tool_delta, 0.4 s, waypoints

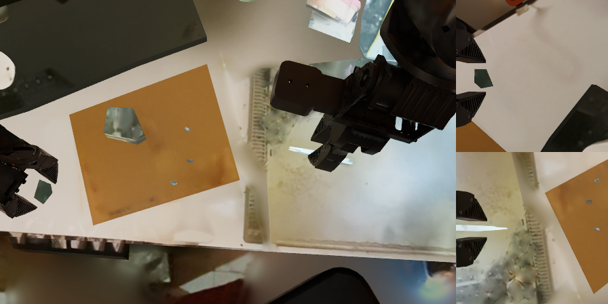R 138 718 234, -17 98 4, 21 -1 98, 23. L -280 725 173, 0 100 0, 55 0 84, 41. Camera 750, 0 95 30, 100 0 0

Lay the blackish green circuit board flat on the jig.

R494499511500500501499 L500500500500500500499
